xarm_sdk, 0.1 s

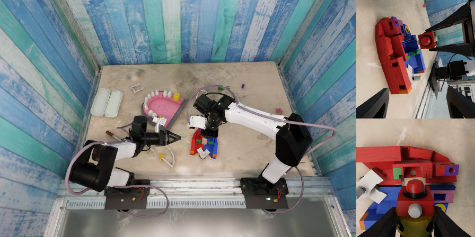R 225 -58 95, 7 13 -99, 98 -18 5, 36. L 199 82 95, 11 -95 -28, -31 -30 90, 60. Camera -176 59 924, 50 1 -86, -1 -100 -2
right.set_servo_cartesian([224.7, -57.6, 94.9, 177.3, -7.8, 79.8])
right.set_gripper_position(336)
left.set_servo_cartesian([198.5, 81.6, 95.4, 107.3, -19.1, 0.6])
left.set_gripper_position(558)

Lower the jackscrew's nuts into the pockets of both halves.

right.set_servo_cartesian([225.5, -54.8, 84.7, 177.3, -7.4, 80.3])
right.set_gripper_position(0)
left.set_servo_cartesian([198.8, 81.8, 95.4, 107.3, -19.1, 0.6])
left.set_gripper_position(565)
